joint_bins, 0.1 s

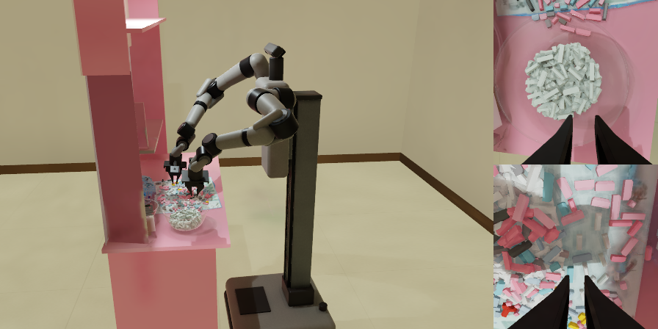R joints -57 29 -84 -90 11 53 -37, 471 -98 78, 8 -2 -100, 100 -5 8, 13. L joints -6 87 -22 -140 6 27 -53, 393 205 150, 6 -34 -94, -100 0 -6, 19. Torso joints 659. Base. Camera 438 1813 850, -15 -93 -34, -99 16 0

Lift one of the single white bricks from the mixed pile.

129 126 129 131 127 127 128 34 128 128 128 128 128 128 128 55 128 128 128 128
